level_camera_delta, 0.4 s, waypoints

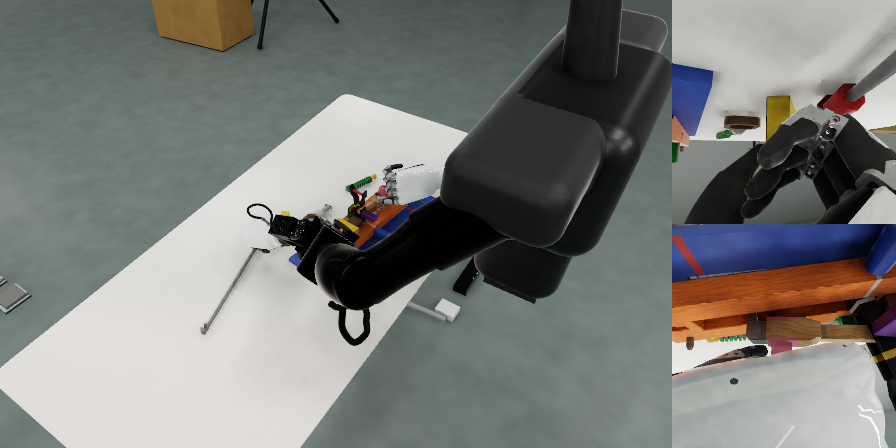R 109 771 1021, -64 63 44, -65 -14 -75, 30, tips -36 121 221, -30 167 205, -40 120 158, -60 125 150, -80 130 142. L -131 797 929, 22 50 84, -97 0 25, 34, tips 36 120 223, 31 170 207, 41 123 159, 61 128 151, 82 134 144. Camera 841, 0 65 76, 100 0 0

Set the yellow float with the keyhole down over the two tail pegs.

R500500500500500500508t500501500i500499500l500500500 L502513507500500500505t500500500i500500500
